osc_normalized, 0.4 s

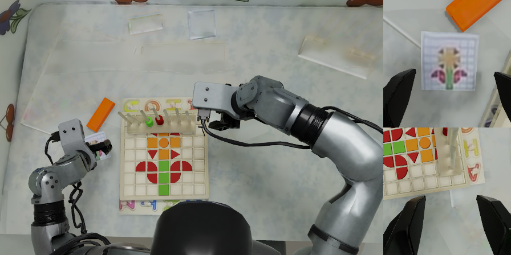R 290 17 154, -1 52 -85, 99 -10 -8, 49. L 217 322 38, 36 11 -93, 32 -95 2, 80. Camera 132 -13 876, 17 10 -98, 4 -99 -10

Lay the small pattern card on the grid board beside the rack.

[0.004, -0.009, 0.004, 0.008, 0.001, -0.001, -0.21, 0.000, 0.001, 0.003, 0.000, 0.000, 0.000, -0.97]
